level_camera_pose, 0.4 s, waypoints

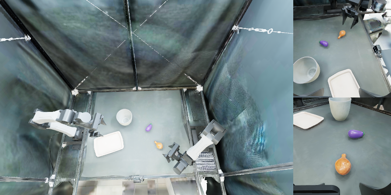R 140 1217 211, -69 46 56, 63 0 78, 73. L -293 988 302, 75 66 -9, -11 -1 -99, 74. Camera 1269, -1 88 48, 100 1 0
R535804303431546556563500578073 L427747325575566491489499401074

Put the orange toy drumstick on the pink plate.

R523813313430545555562500578073
